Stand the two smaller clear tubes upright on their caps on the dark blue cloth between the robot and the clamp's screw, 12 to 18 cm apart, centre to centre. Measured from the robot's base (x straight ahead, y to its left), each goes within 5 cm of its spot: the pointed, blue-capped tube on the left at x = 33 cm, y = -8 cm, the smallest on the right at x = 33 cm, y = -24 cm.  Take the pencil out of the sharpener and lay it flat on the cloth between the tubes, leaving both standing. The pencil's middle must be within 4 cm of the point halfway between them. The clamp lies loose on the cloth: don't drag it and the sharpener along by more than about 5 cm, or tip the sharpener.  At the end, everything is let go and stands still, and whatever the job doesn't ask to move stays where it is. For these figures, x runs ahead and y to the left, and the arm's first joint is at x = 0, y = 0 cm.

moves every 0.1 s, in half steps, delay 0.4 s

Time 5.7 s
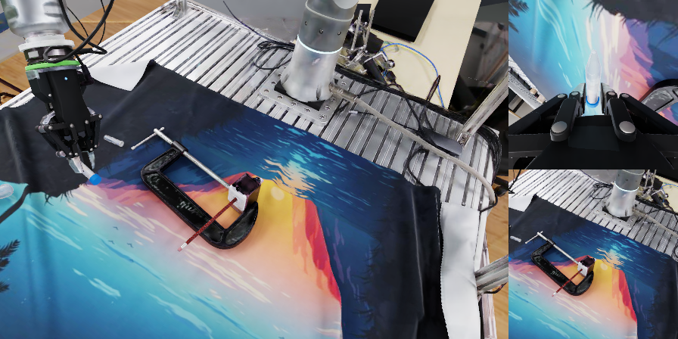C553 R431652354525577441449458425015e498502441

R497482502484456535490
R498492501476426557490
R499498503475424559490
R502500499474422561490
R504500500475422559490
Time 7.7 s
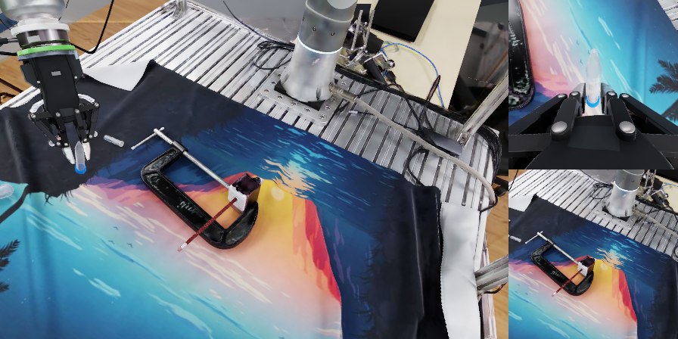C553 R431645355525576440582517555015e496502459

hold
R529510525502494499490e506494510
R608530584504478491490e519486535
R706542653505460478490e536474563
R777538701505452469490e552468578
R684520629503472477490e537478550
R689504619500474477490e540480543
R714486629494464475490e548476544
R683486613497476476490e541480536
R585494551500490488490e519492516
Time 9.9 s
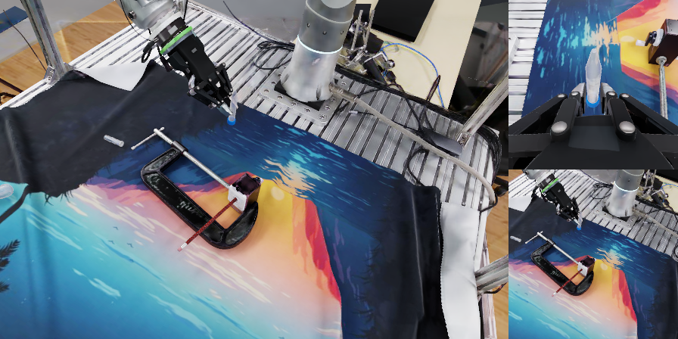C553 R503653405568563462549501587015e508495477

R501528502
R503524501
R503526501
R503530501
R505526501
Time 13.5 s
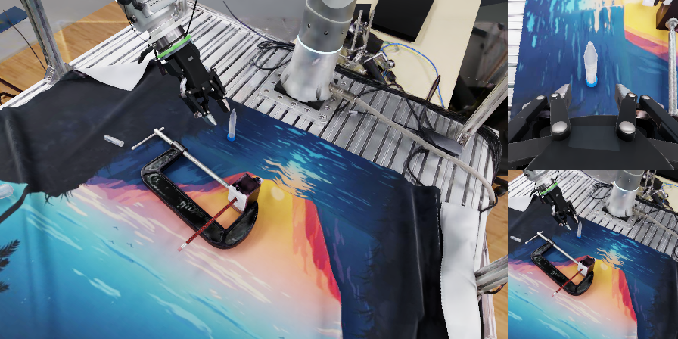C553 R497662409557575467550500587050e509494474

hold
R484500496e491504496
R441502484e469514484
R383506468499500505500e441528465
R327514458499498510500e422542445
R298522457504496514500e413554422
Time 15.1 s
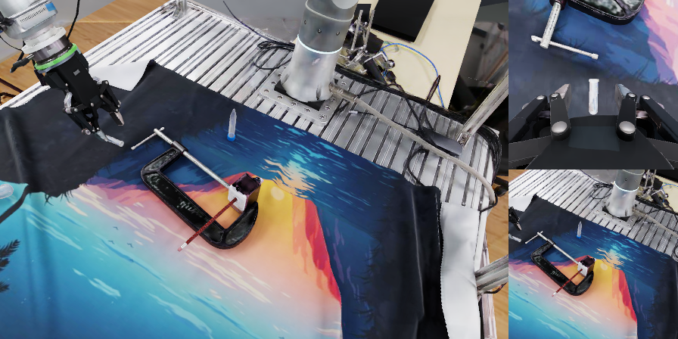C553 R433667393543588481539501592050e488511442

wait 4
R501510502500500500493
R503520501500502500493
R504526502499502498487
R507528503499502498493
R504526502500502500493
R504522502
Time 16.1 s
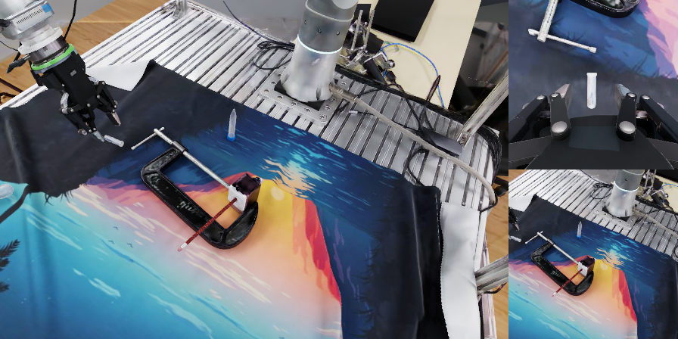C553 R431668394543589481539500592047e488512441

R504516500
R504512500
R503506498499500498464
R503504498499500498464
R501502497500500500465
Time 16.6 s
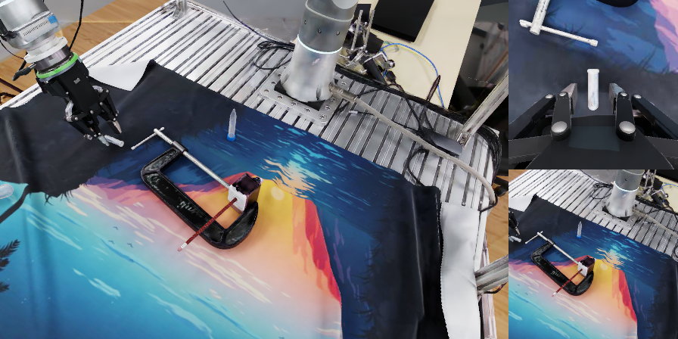C553 R431674394543588481541500591036e486514440

R502502499500500500481
R502502499500500500490
R502502499500500500490
R503502501500500500490
R503502501
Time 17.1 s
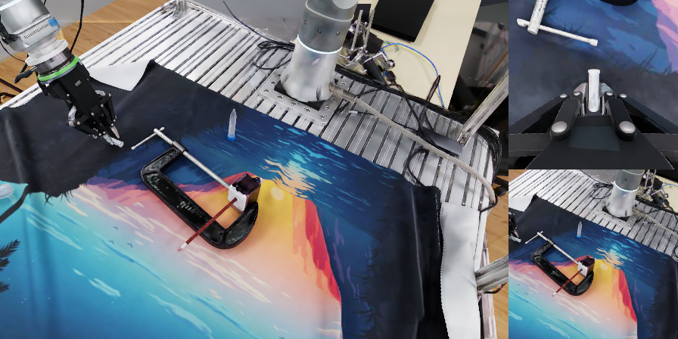C553 R432675394543588481541500591011e485515440

R502502499
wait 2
R503494501
R502486499
R502476499500492500490
R497468499498484501490
R494476494498488501490
R495474491498484501490
R499470494498474501490
R497470488498474501490
R496470486498474501490
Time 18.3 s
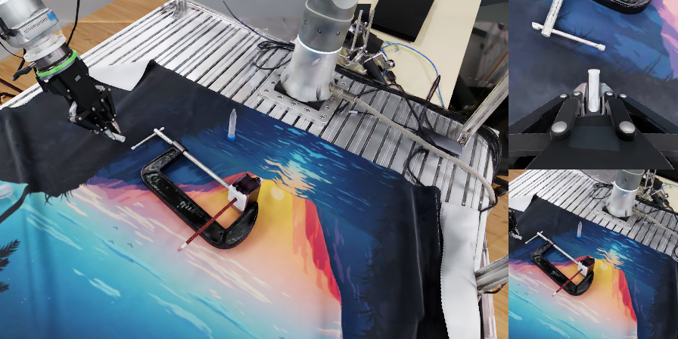C553 R432671395545588484535500594011e486514440

R498470489498472501490
R498472489498474501490
R497472488498474501490
R498470489498472501490
R498472489500474500490
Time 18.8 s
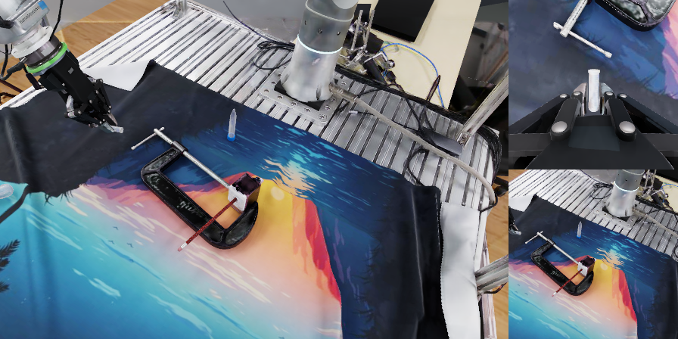C553 R432665396547588494514500599011e486514438

R500472488500474500490
R497470488498472501490e500498507
R500472488498474501490e498498515
R504470484496474500490
R504470488497472499490
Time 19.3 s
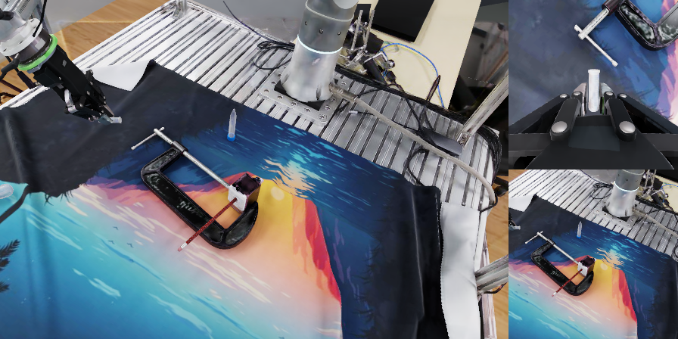C553 R432658396547588505490500599011e487514436

R502472492499476498490
R500470488498474501490e498498513
R499468491498470501490e496496521
R510472482496474498490
R508486483515528510490
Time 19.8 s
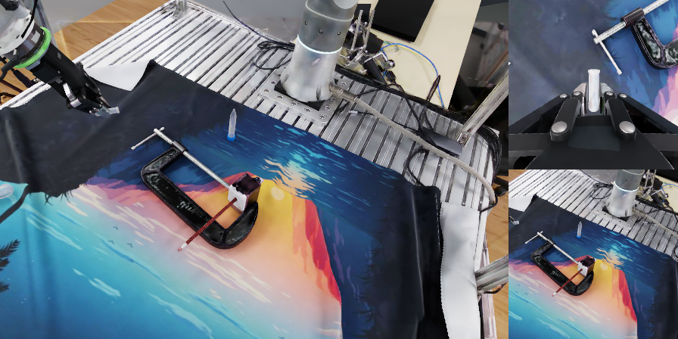C553 R432652396545588517466500594011e487514436

R504496491537580522490e509496488
R498496501542590526490e512494481
R498496501541590524490
R498496504542590526490
R496498505543590525490
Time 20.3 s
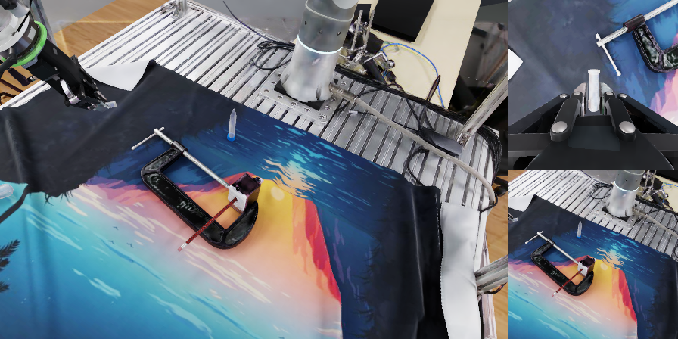C553 R432647395541588524471488595011e488513436

R496496505543590525490
R494496506542590526490
R493494504542592526490
R494496506543590525490
R494498506543590525490
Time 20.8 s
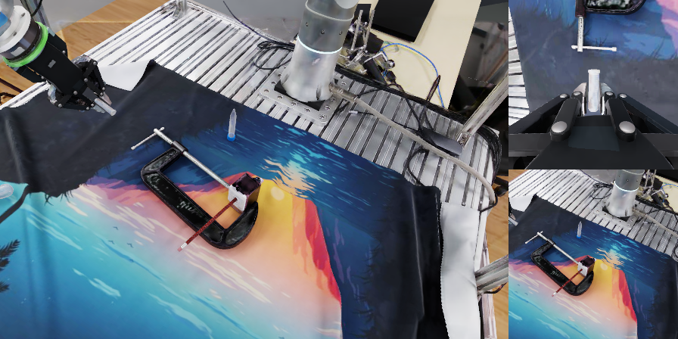C553 R433647394541588524559455567011e491512431

R495496503542590526490
R495496503523548514490
R496496505505508504490
hold
hold
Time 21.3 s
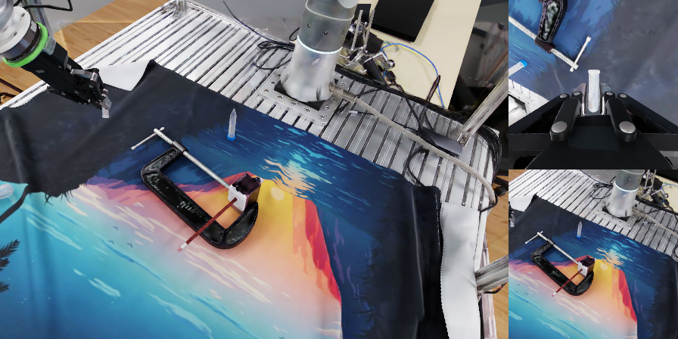C553 R433647394541588524590465474011e495512424

hold
hold
hold
hold
hold
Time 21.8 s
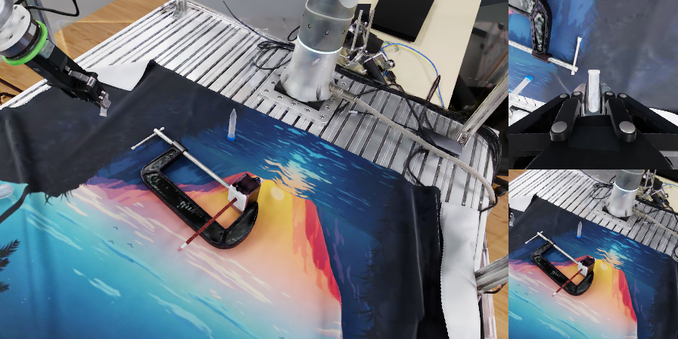C553 R432646395540588524587471461011e497512421

hold
R522518510510498497490e500506488
R581556537535492493490e508522455
R651594575564482489490e519538416
R695604601584470489490e535552388
R686580621589460493490e546560383
R639544612574460499490e551554399
R586518579549470500490e538536435
R535504542522486498490e516516472
R508502514506496499490
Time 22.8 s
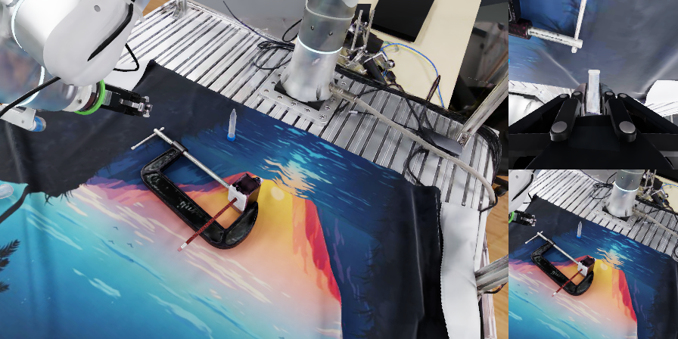C553 R455660411534567566592490462011e501518408

R498500504
hold
hold
hold
hold
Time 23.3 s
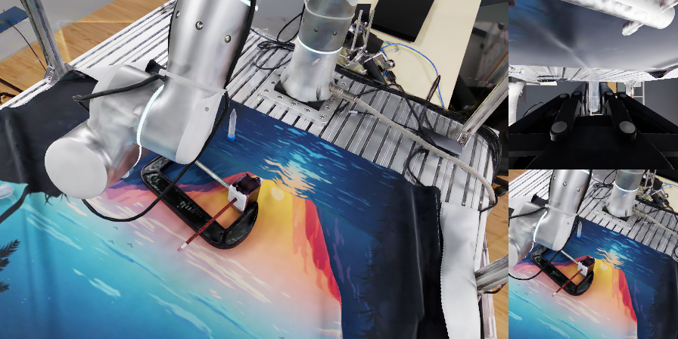C553 R470664424522545587597500476011e507525395

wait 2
R500512500
R500524500
R500522500
R498518501
R497518499502502499490
R499516498
R499514498
R500506500
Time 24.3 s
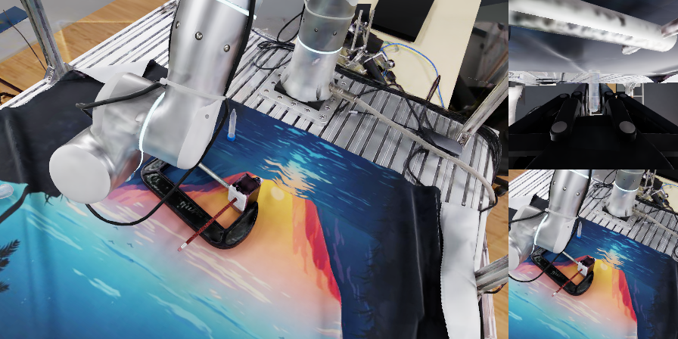C553 R470667424521544587597500476011e506527393

R500504500
R500502500500500500540
R500502500500500500540
R500502500500500500540
R500500500500500500527
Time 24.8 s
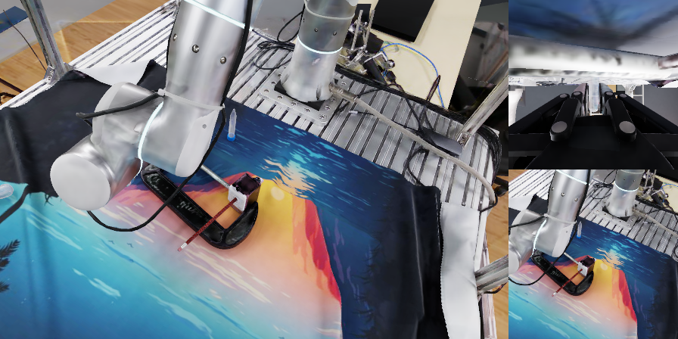C553 R470670424522543587597500476011e505530392

R500500500500500500515
hold
hold
hold
hold
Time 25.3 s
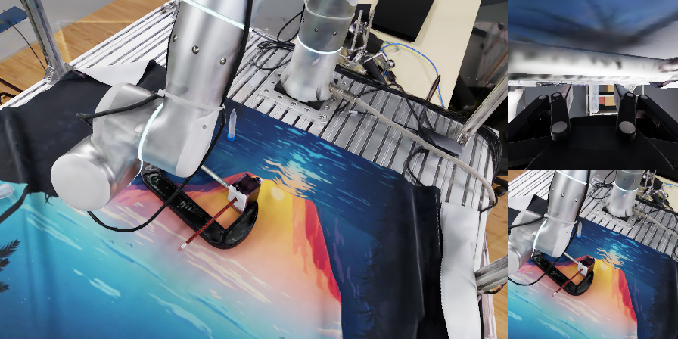C553 R470670424522543588597500476049e505530392

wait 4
R497494490
R495488480
R494490478
R495488477492500502500
R496484479488502503500
R496476479486502504500
R497482488491500501500
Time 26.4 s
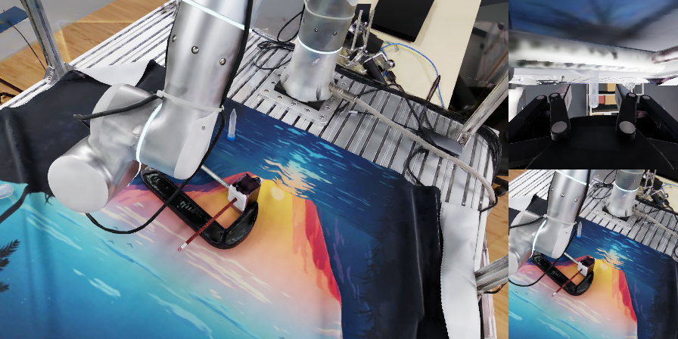C553 R469669422521543588597500476050e506530392

R502480492487500501500
R502478492477500505500
R500468493474502507500
R503464498474502507500
R505466501473500505500
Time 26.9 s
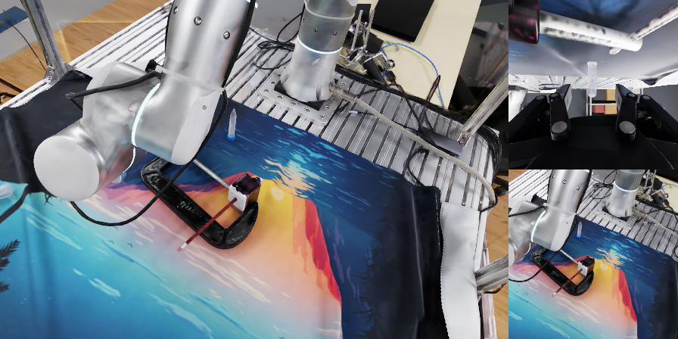C553 R468666417520551584597501476050e508522396

R508468505476500503500
R509466506475502506500
R506468506473502505500
R507468508475500506500
R506480510488502503500
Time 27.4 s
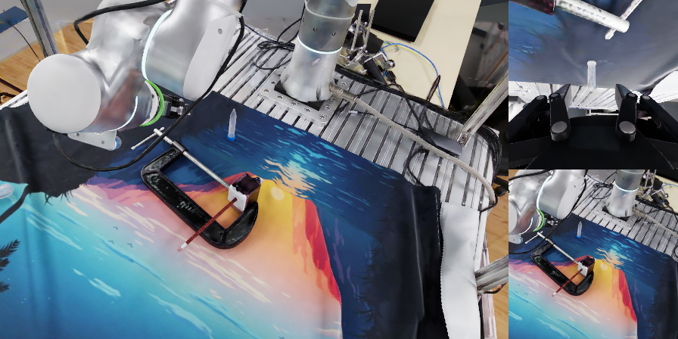C553 R466660414516570569597501476050e513505412

R511492510
R505500504
hold
hold
hold
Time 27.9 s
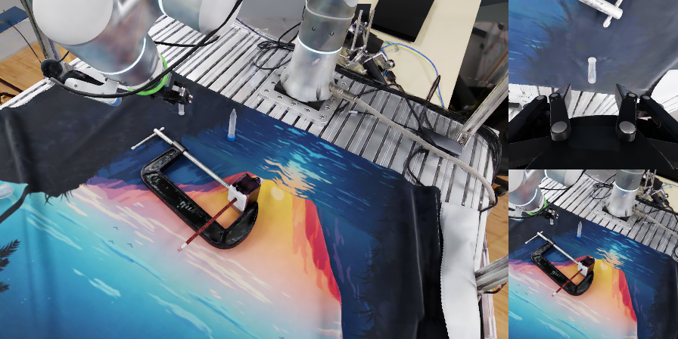C553 R467654414513582556597501476050e521493427

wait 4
R503502477498504504500e501502495
R508508418491514508500e505508474
R520514336482524513500e508520444
R528516265478532518500e513532422
R545514224475536517500e521540408
R565508210473536514500e532542403
R577500231476530510500e540540412
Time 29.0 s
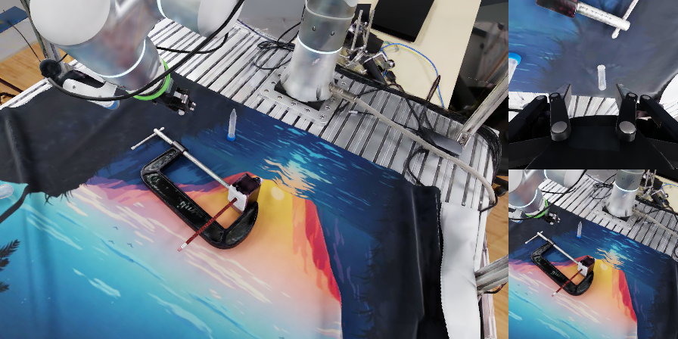C553 R470656405516584551594502466050e521495424

R571494281481522507500e537534430
R548494359486512504500e527524456
R514496438494504501500e513512478
R494498487
R490502499
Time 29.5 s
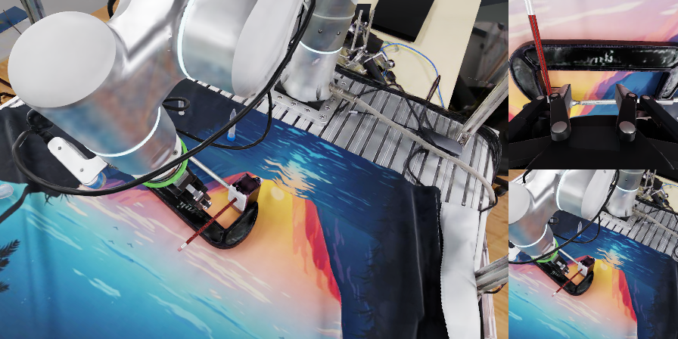C553 R488658343521594528576502436050e527502405

hold
hold
hold
hold
hold
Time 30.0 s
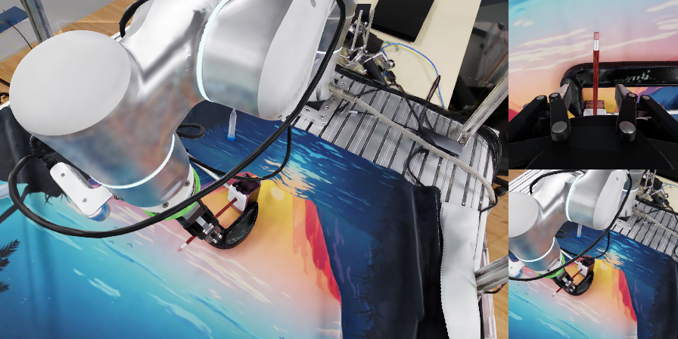C553 R491658330521595523574500433050e530505400

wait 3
R501510502500500500489
R501520502500500500489
R501526502500500500479
R502530503500498500488
R500526504500498500490
R503524505
R502518503
R502512503
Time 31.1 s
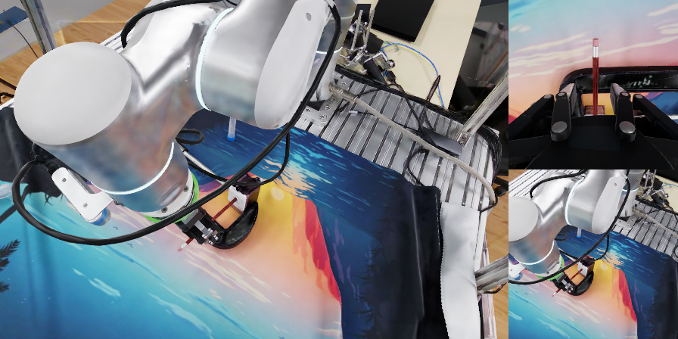C553 R491661330521595522574500433034e530506399

R503506501500500500472
R503504501500500500472
R503502501500500500473
R501502502500500500489
R501502502500500500494
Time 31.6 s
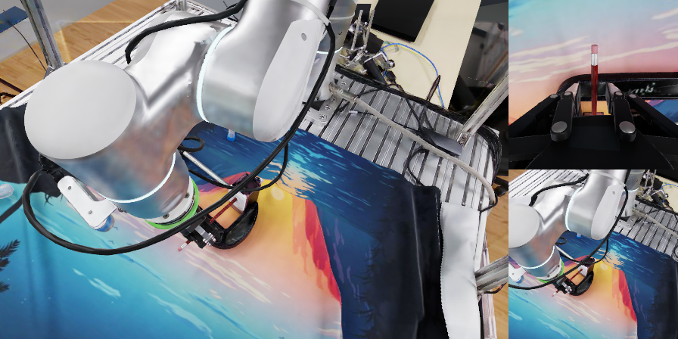C553 R491665330520595523574500433028e529508397

R503502501500500500494
R503500501500500500494
R503500501
hold
hold
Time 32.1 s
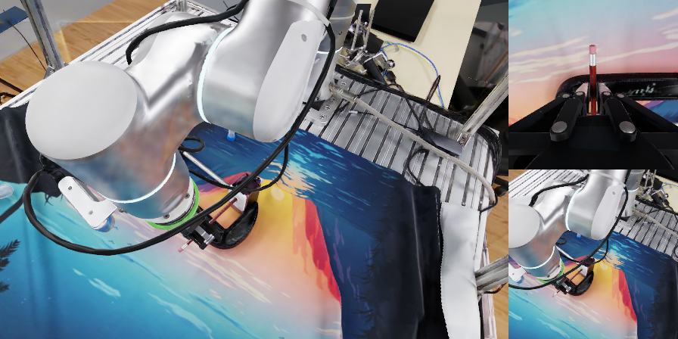C553 R491666330520595523574500433006e529508397

hold
R498502497
R493502492
R486502485
R479502477
R475502471
R473502472
R474502473
R477500477
R482500485
R482494485
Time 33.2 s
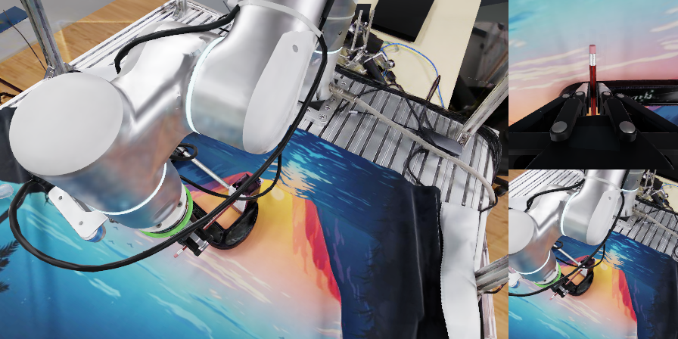C553 R489666327521595523574500433006e528511394

R480486486
R479478485
R480472486
R485478490
R487474494
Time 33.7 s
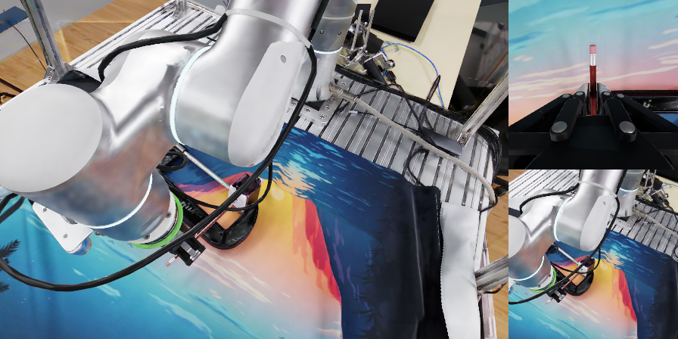C553 R486666323521595523574500433006e526514392

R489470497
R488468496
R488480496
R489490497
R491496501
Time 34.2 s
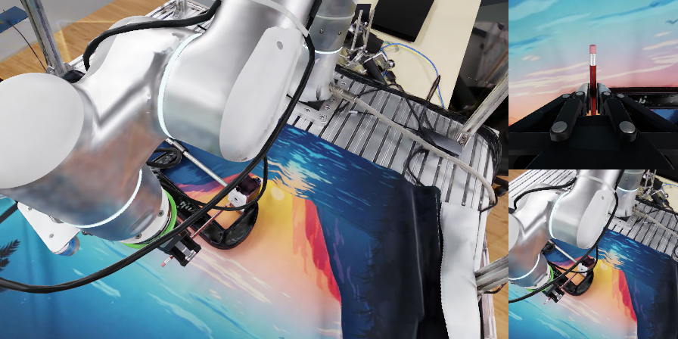C553 R485661321521595523574500433006e526514392

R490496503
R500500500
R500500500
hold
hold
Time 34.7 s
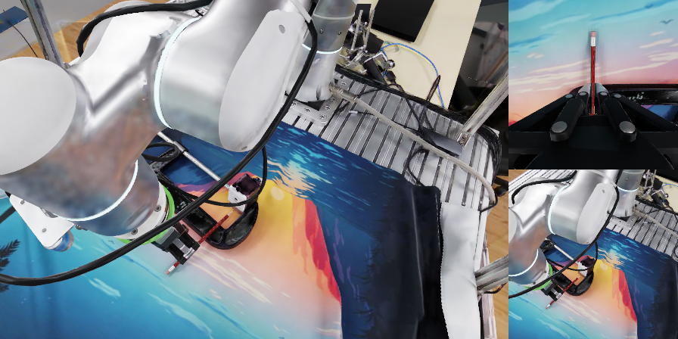C553 R484658321521595523574500433000e526513393

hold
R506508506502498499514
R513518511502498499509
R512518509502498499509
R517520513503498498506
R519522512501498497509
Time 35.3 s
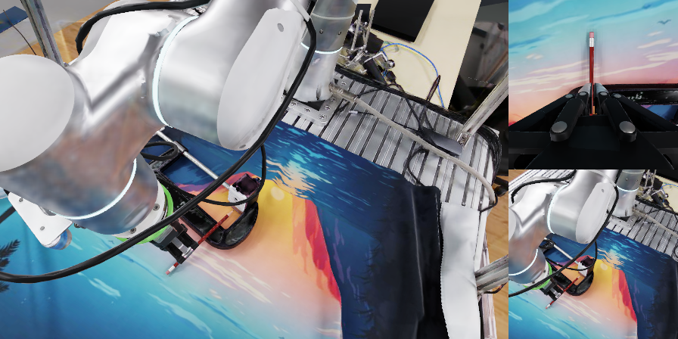C553 R483658321521595523574500433001e526513393

R515518510501498497509
R520520514503500498509
R519520512503498498509
R518518510502498499509
R513524506
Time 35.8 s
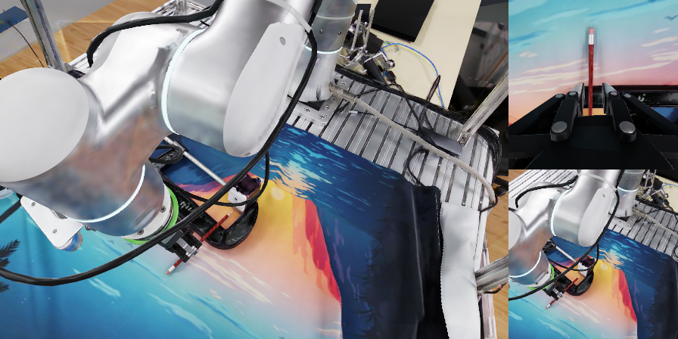C553 R485662323521595524575500433019e526513393

R510528505
R509520504
R510524505
R510530501
R511522503
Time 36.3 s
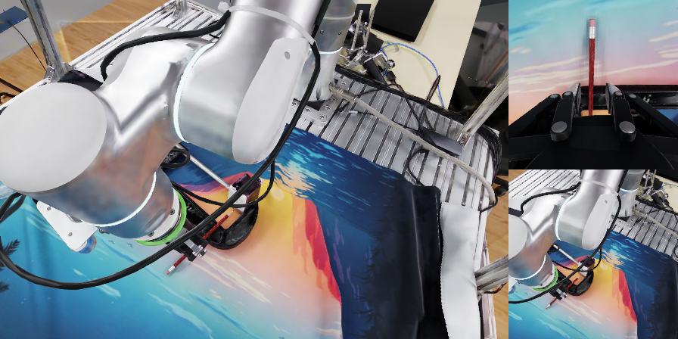C553 R487666325521595525575501434028e527514392

R510520505
R507520500
R506518499
R508516502
R507510500501500497472
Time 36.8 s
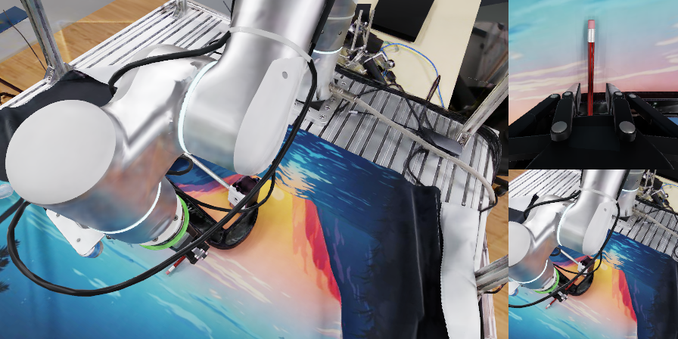C553 R488671326521595525575501434028e526515391

R506504499501500497472
R505502497500500500474
R502502496500500500489
R502502499500500500494
R502502499500498500494
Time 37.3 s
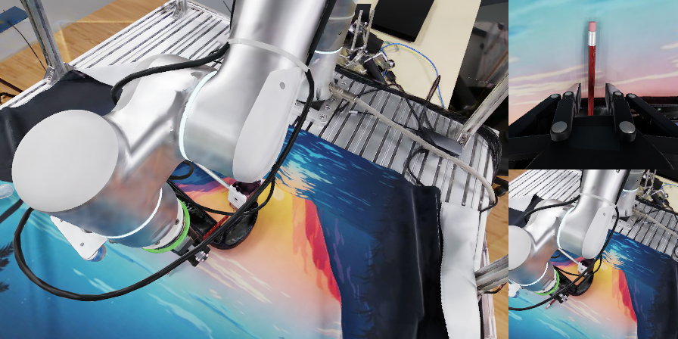C553 R489674326522594525575501434019e526516390

R502502499500498500494
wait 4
R503494501
R503486501
R502476499
R501468497
R500476496
R499474494
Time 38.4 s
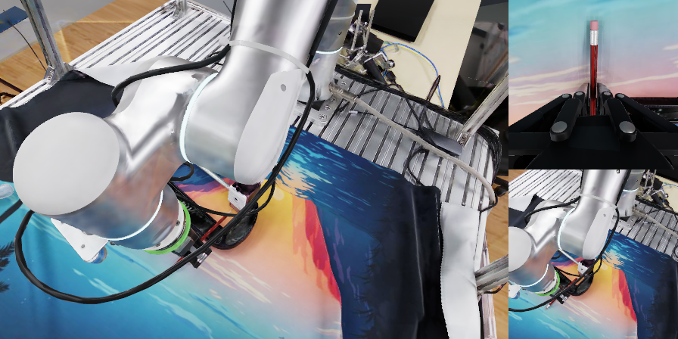C553 R489674326522594526575501434007e526516390

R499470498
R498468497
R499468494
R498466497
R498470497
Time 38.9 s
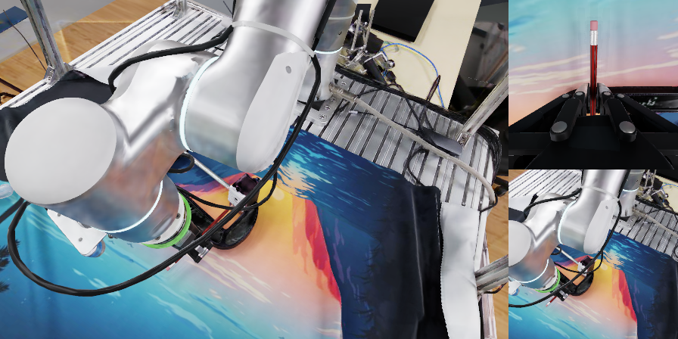C553 R489668327522594526575501434007e527514392

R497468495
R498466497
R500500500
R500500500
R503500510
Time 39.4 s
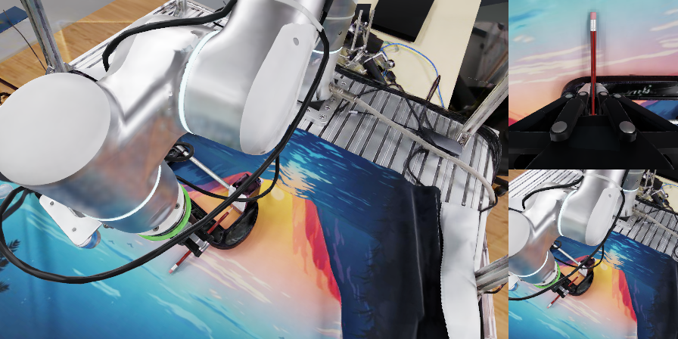C553 R489662326522594526576501434000e527511394

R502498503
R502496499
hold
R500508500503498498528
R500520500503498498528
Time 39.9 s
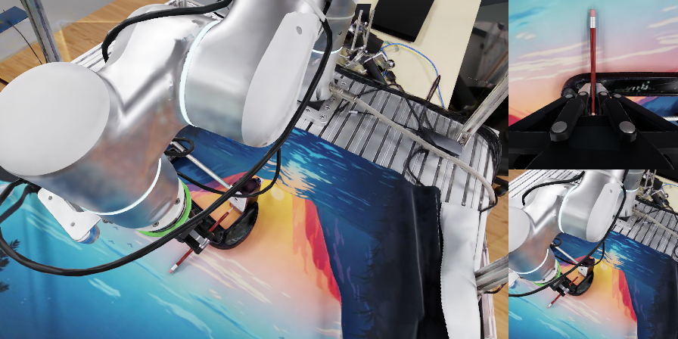C553 R489660327522594526575501434000e528511395

R498520497502498499527
R500520500502498496514
R499522498
R499520498
R500520500
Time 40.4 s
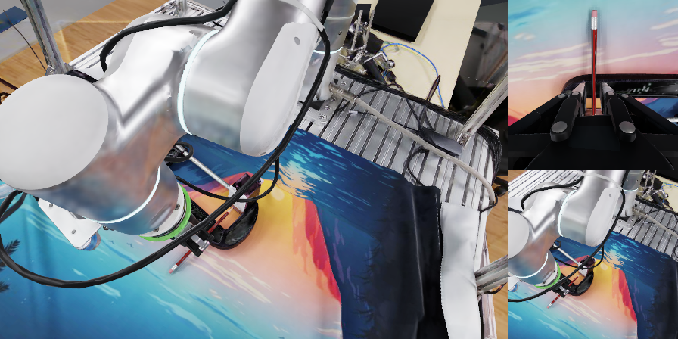C553 R490662327522594527576501435020e527512393

R500520500
R501520502
R501512502
R502512503
R501514502
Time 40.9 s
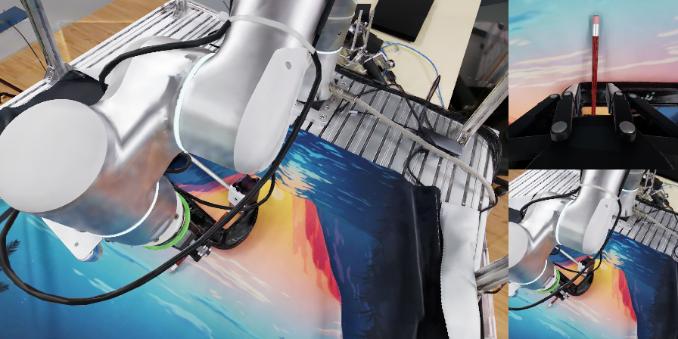C553 R490667326523593528577501436028e526515391

R502516503
R502516503
R501512502
R501510502
R503510501
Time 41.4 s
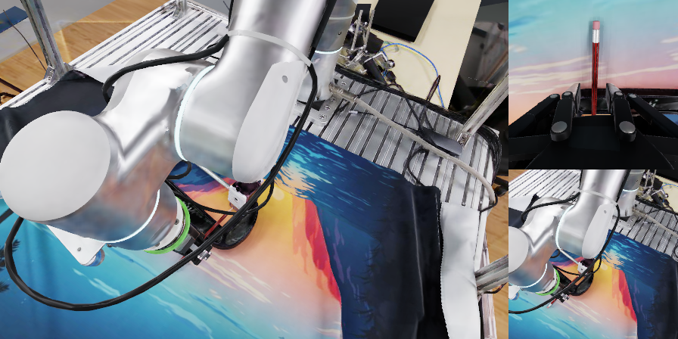C553 R490670326523593528577501436028e526517390

R503510501
R501510502
R501508502
R501508502
R502506499
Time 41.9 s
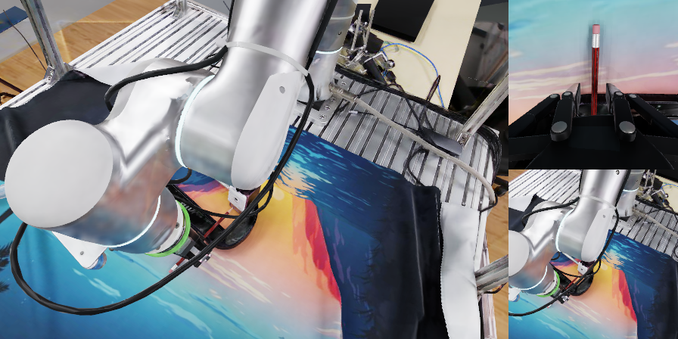C553 R490673326523593528577501436028e525518389

R503506501
R503504501502500499472
R501500502502500499472
R499500498500500500473
R499498498499500498489
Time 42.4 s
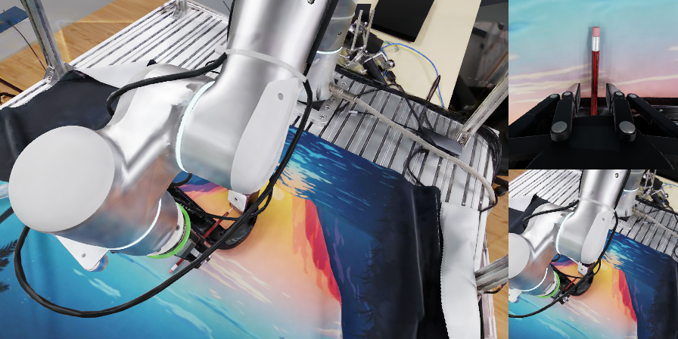C553 R490675326523593528577501436028e525519388

R499498498499500498494
R499500498500502500494
R500500500500502500494
hold
hold
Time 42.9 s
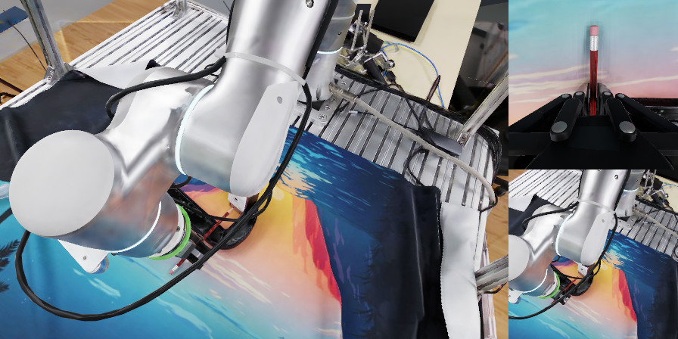C553 R490675326523593529577501437007e525520388

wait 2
R500494500
R498490501
R498486501
R498484501
R497490499
R497496499
hold
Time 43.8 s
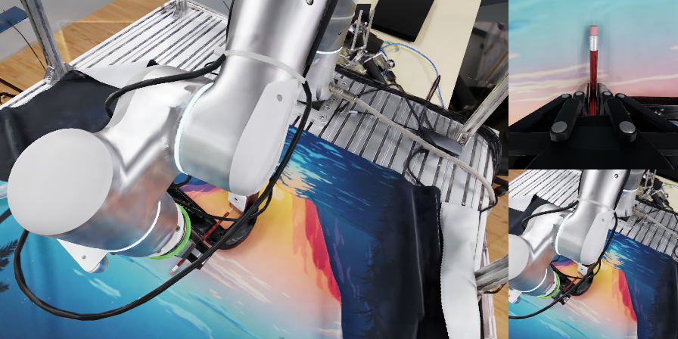C553 R490674326523593529577500436007e525519388

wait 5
R500492500
R500484500
R499476498
R498470497
R496476498
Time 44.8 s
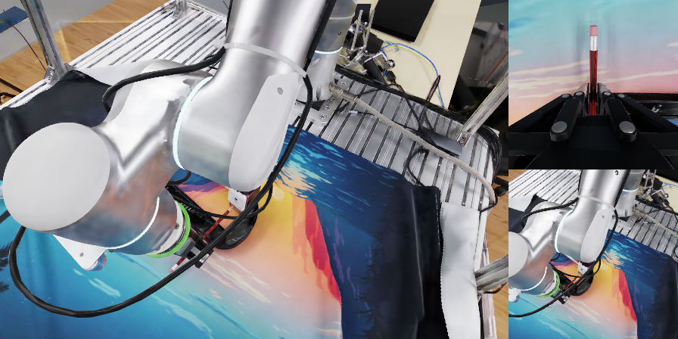C553 R490672326524593529577500436007e525518389

R496476498
R497472499
R498472497
R497470495
R498470497
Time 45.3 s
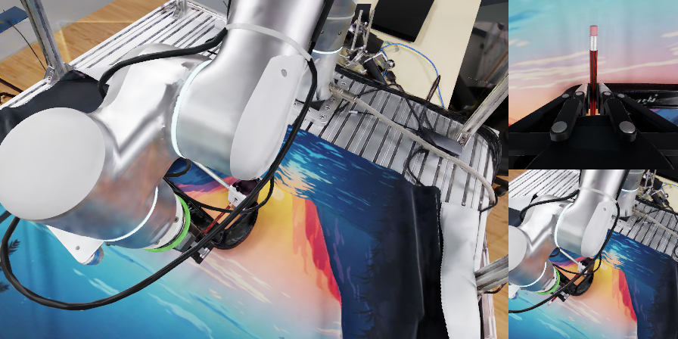C553 R490667327524593529577500436007e526516390

R498472497
R496470498
R497468499
R496470498
R497482495
